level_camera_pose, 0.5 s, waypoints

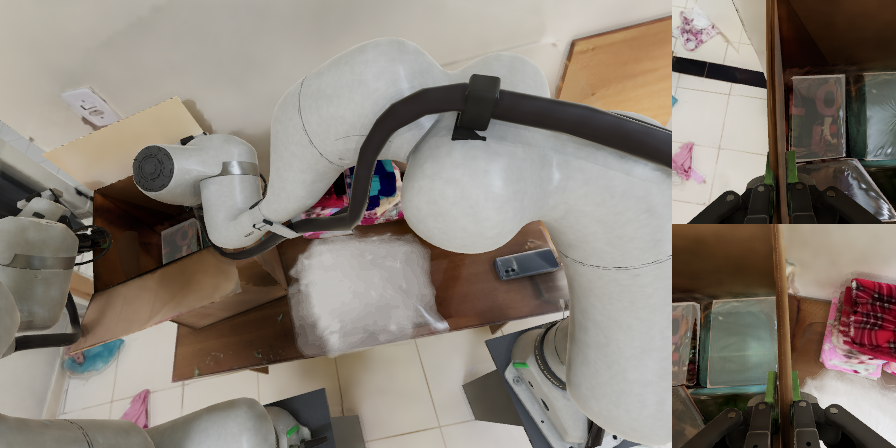R -386 626 460, -17 87 46, 94 0 35, 14. L -696 619 351, -17 88 43, 93 0 37, 12. Camera 1003, -16 86 48, 98 18 0
R404657365483587546594500535014 L326655338483588543593500537012

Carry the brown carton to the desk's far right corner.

R403656366483587547594500535000 L325655337482588543593500537000
